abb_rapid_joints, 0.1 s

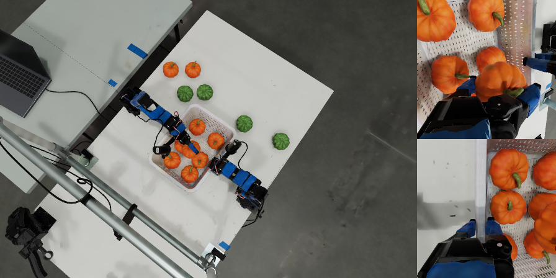R joints -1 -28 33 74 3, -12 -131 101, -1 21 -98, -6 98 21, 15. L joints 1 33 -44 74 -2, -12 -9 120, -2 -46 -89, -12 -88 46, 73. Camera -167 -240 1282, 19 16 -97, 64 -77 0
T_ROB_R: MoveAbsJ [-0.6,-28.3,32.9,73.6,3.2], vmax, fine, tool0;
T_ROB_R: g_MoveTo 14.6;
T_ROB_L: MoveAbsJ [0.9,33.2,-43.7,73.8,-2.2], vmax, fine, tool0;
T_ROB_L: g_MoveTo 73.0;

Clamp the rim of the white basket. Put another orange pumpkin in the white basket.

T_ROB_R: MoveAbsJ [-0.2,-28.5,33.7,73.6,3.1], vmax, fine, tool0;
T_ROB_R: g_MoveTo 0.0;
T_ROB_L: MoveAbsJ [-6.1,41.3,-47.5,76.4,-1.3], vmax, fine, tool0;
T_ROB_L: g_MoveTo 32.9;
